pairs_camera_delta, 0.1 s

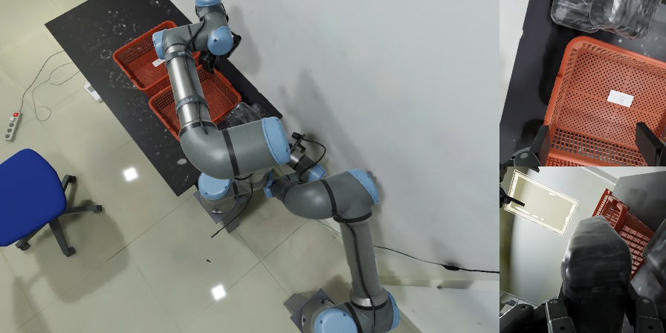R 31 -145 1256, -77 -60 23, 30 0 96, 47. L -123 -389 1170, 0 34 94, -51 81 -29, 76. Camera 1969, 0 -34 -94

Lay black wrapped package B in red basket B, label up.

R: position x=+15 y=-18 z=-13 rotation rx=+13.7 ry=+11.8 rz=-3.2 grip=-41 | L: position x=+40 y=+27 z=-10 rotation rx=+1.0 ry=-0.1 rz=+3.8 grip=+1
